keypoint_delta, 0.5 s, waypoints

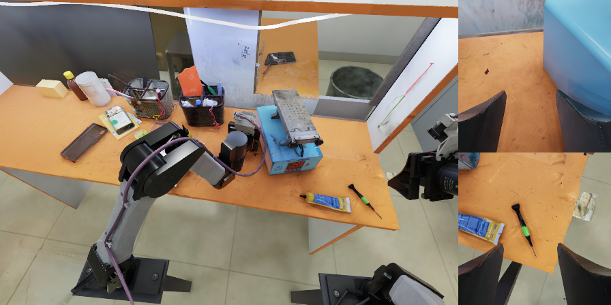R 403 471 228, -13 70 70, 99 4 14, 60. L 45 595 496, 30 11 95, 95 1 -30, 54. Camera 624, -3 83 56, 100 4 0

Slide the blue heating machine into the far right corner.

R509499489512516493523511482 L508486472479493515463492499
